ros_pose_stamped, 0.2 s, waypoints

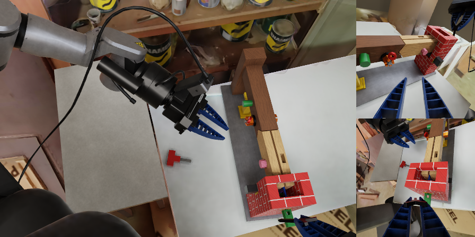R 341 -163 201, 5 77 -63, 82 -39 -41, 14. L 401 78 135, 21 -92 -32, -89 -31 32, 28. Camera 152 -21 775, 29 28 -91, 69 -72 0
right_pose: {position: {x: 0.3414, y: -0.1629, z: 0.2006}, orientation: {x: -0.804, y: -0.411, z: -0.220, w: 0.368}}
right_gripper: {position: 0.0137}
left_pose: {position: {x: 0.4011, y: 0.0785, z: 0.1350}, orientation: {x: 0.712, y: -0.391, z: 0.387, w: 0.436}}
left_gripper: {position: 0.0285}

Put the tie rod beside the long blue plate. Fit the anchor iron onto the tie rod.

right_pose: {position: {x: 0.3571, y: -0.1574, z: 0.2078}, orientation: {x: -0.846, y: -0.412, z: -0.210, w: 0.266}}
right_gripper: {position: 0.0000}
left_pose: {position: {x: 0.4471, y: 0.0922, z: 0.1142}, orientation: {x: 0.748, y: -0.352, z: 0.444, w: 0.346}}
left_gripper: {position: 0.0377}
